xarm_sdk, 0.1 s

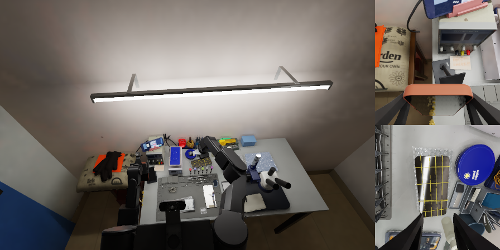R 587 -185 121, 17 6 -98, 96 23 18, 40. L 492 233 184, 64 -3 -77, -3 -100 1, 70. Camera -124 -50 1196, 70 -4 -72, -7 -100 -2
right.set_servo_cartesian([587.3, -185.2, 121.3, 169.9, -1.2, 103.5])
right.set_gripper_position(343)
left.set_servo_cartesian([491.9, 233.1, 184.4, 179.0, -39.5, -0.8])
left.set_gripper_position(593)

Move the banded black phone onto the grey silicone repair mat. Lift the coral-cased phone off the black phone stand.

right.set_servo_cartesian([594.8, -183.2, 95.2, 174.1, 2.9, 103.1])
right.set_gripper_position(700)
left.set_servo_cartesian([485.3, 246.8, 189.3, 179.8, -40.4, -2.1])
left.set_gripper_position(245)
